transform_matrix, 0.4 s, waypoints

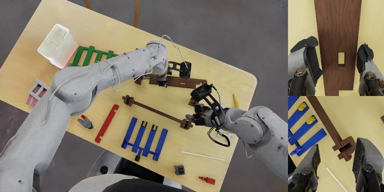R 384 -83 148, 2 59 -81, 78 -52 -36, 46. L 518 66 15, 8 -25 -96, -96 -28 0, 48. Camera 204 42 920, 22 9 -97, 39 -92 0
right matrix: 0.627 0.779 0.019 0.384 0.623 -0.515 0.589 -0.083 0.468 -0.358 -0.808 0.148; gripper: 0.046
left matrix: 0.267 -0.961 0.076 0.518 -0.927 -0.277 -0.252 0.066 0.264 -0.003 -0.965 0.015; gripper: 0.048

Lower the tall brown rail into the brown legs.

right matrix: 0.627 0.779 0.018 0.384 0.623 -0.515 0.588 -0.083 0.468 -0.357 -0.808 0.148; gripper: 0.047
left matrix: 0.184 -0.982 0.048 0.518 -0.947 -0.190 -0.260 0.067 0.264 0.002 -0.965 0.033; gripper: 0.006
